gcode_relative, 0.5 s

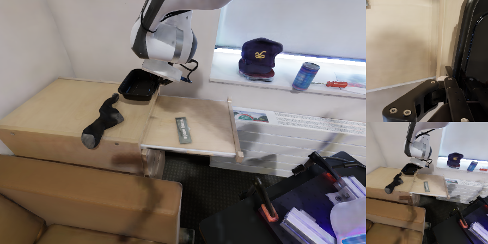R 727 223 77, 34 14 -93, 49 82 30, 10. Camera 67 422 480, 67 -34 -66, -42 -91 5

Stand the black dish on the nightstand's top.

G91 G1 X0.6 Y1.7 Z-18.2 A0.0 B0.0 C0.0 S0.0
